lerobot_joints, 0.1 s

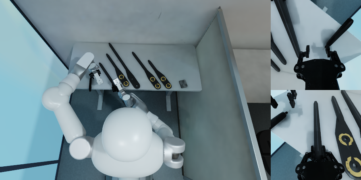R joints 30 0 -55 -78 36 34 -22, 515 164 15, 70 51 -50, 59 -81 0, 24. L joints -107 31 130 -58 -10 -35 -65, 554 312 92, 8 4 -100, -58 82 -1, 46. Camera -4 -19 1202, 38 0 -93, 5 -100 2
{"right_j1.pos": 30.1, "right_j2.pos": -0.5, "right_j3.pos": -55.2, "right_j4.pos": -77.8, "right_j5.pos": 35.5, "right_j6.pos": 33.8, "right_j7.pos": -22.2, "right_grip.pos": 34, "left_j1.pos": -106.8, "left_j2.pos": 31.4, "left_j3.pos": 129.9, "left_j4.pos": -57.7, "left_j5.pos": -9.8, "left_j6.pos": -34.9, "left_j7.pos": -65.4, "left_grip.pos": 65}

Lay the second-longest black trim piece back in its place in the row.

{"right_j1.pos": 30.4, "right_j2.pos": -0.4, "right_j3.pos": -54.9, "right_j4.pos": -79.0, "right_j5.pos": 36.2, "right_j6.pos": 35.3, "right_j7.pos": -22.9, "right_grip.pos": 16, "left_j1.pos": -106.8, "left_j2.pos": 31.4, "left_j3.pos": 129.9, "left_j4.pos": -57.7, "left_j5.pos": -9.8, "left_j6.pos": -34.9, "left_j7.pos": -65.4, "left_grip.pos": 66}
